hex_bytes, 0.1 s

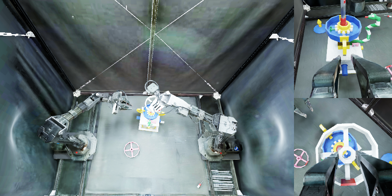R 76 899 426, -31 88 35, 73 -2 69, 29. L -74 987 440, 92 38 -12, -12 -2 -99, 17. Camera 1236, 3 89 46, 100 -3 0

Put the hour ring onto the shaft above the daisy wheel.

8067E381E8037F77F1BFB800800800800800800BCE
